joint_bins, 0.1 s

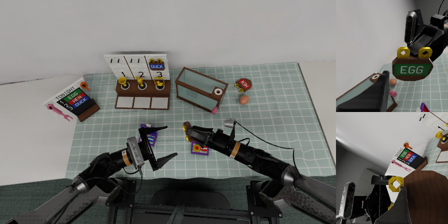R joints 45 64 -16 -28 -45 80, 184 -26 261, 45 89 -5, 43 -26 -86, 62. L joints -29 52 -12 53 -51 -19, 143 55 276, 35 -94 2, -87 -33 -35, 86. Camera 0 0 850, 39 10 -91, 2 -100 -9

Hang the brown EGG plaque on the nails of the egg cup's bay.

129 129 127 130 128 128 54 128 128 128 129 128 127 220
